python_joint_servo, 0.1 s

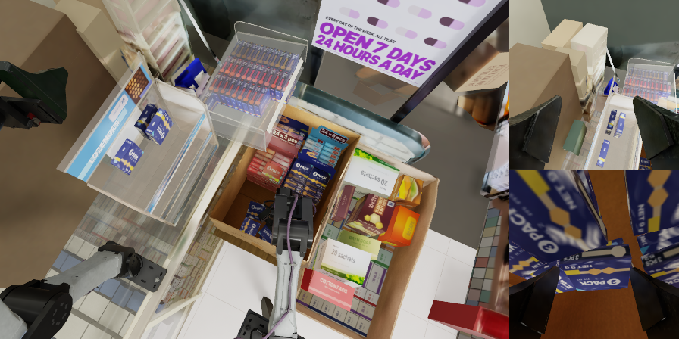R joints 20 163 79 -6 -1 46, 301 -92 42, -2 1 -100, -44 -90 0, 87. L joints 17 71 125 -59 -3 0, 256 315 875, 94 33 -8, 34 -94 0, 87. Camera 159 -87 1228, 27 13 -95, 43 -90 0
right.servo_j([0.351, 2.842, 1.375, -0.111, -0.016, 0.802])
right.gripper.move(0.087)
left.servo_j([0.289, 1.243, 2.185, -1.025, -0.057, -0.007])
left.gripper.move(0.087)

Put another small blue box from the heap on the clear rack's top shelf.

right.servo_j([0.347, 2.866, 1.390, -0.121, -0.018, 0.781])
